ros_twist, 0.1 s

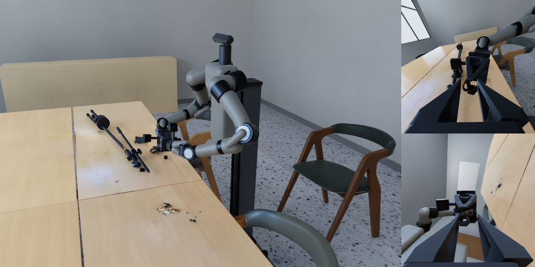R 335 -54 163, 15 97 17, 14 15 -98, 37. L 338 -40 175, 16 -98 -11, -98 -14 -17, 33. Base. Camera 703 1617 832, -30 -89 -34, -95 32 0

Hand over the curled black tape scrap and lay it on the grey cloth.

right_twist: {linear: {x: 0.002, y: -0.127, z: -0.039}, angular: {x: -0.25, y: -0.01, z: -0.09}}
right_gripper: {position: 0.035}
left_twist: {linear: {x: -0.021, y: 0.099, z: 0.003}, angular: {x: 0.13, y: 0.05, z: -0.01}}
left_gripper: {position: 0.034}
cmd_vel: {linear: {x: 0.000, y: 0.000}, angular: {z: 0.00}}
